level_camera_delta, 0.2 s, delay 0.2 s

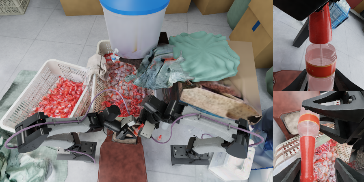R 41 777 268, -50 86 5, -83 -50 24, 41. L 4 838 220, 83 47 -29, 2 -55 -83, 29. Camera 1324, 2 86 50, 100 -2 0

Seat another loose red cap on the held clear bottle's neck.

R512501493457493500501 L500500501500500500471
